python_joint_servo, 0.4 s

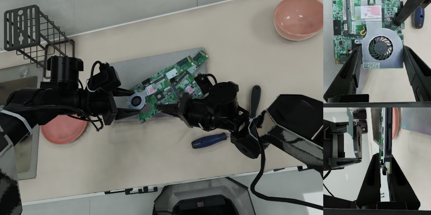R joints 37 125 -48 -70 27 78, 367 33 131, 41 89 -19, -10 -16 -98, 5. L joints -18 115 -91 33 -39 48, 387 102 167, 10 -72 -69, -96 -24 12, 50. Camera 143 -42 720, 36 12 -93, -15 -97 -18
right.servo_j([0.641, 2.184, -0.830, -1.217, 0.465, 1.360])
right.gripper.move(0.005)
left.servo_j([-0.319, 2.014, -1.589, 0.573, -0.680, 0.833])
left.gripper.move(0.050)

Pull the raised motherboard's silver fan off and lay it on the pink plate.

right.servo_j([0.640, 2.184, -0.830, -1.236, 0.466, 1.357])
right.gripper.move(0.000)
left.servo_j([-0.155, 1.984, -1.487, 0.556, -0.690, 0.920])
left.gripper.move(0.010)
